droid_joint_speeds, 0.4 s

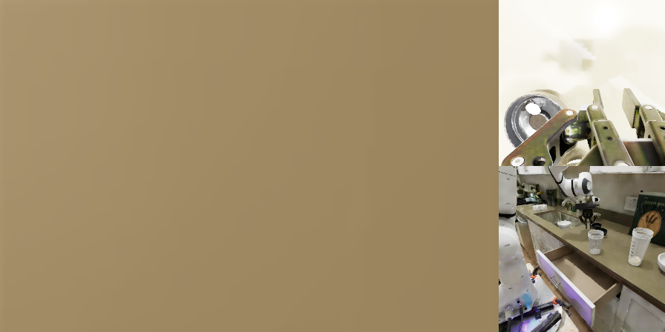R joints -9 14 27 -114 -17 124 -7, 563 139 288, -2 -15 -99, -59 80 -11, 27. Camera -300 -953 882, 49 75 -44, 84 -55 0

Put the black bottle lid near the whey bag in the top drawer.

[-0.01, 0.18, -0.02, 0.23, 0.05, 0.02, 0.08, 0.70]
